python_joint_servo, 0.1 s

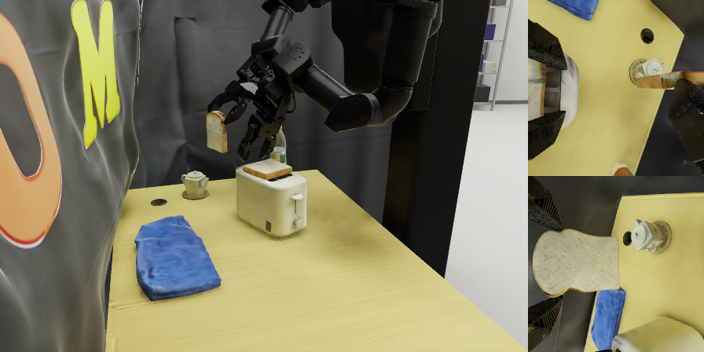R joints 22 -89 26 -129 111 2 23, 382 -267 266, 71 30 -64, -39 92 0, 89. L joints -14 1 -62 -111 -43 89 -52, 289 -123 177, 17 -39 -91, -92 -40 -1, 60. Camera 613 1130 618, -26 -90 -36, -96 28 0
right.servo_j([0.378, -1.552, 0.446, -2.254, 1.936, 0.030, 0.396])
right.gripper.move(0.089)
left.servo_j([-0.241, 0.013, -1.083, -1.931, -0.752, 1.546, -0.908])
left.gripper.move(0.060)

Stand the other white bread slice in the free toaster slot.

right.gripper.move(0.087)
left.servo_j([-0.209, 0.043, -1.066, -1.952, -0.737, 1.521, -0.887])
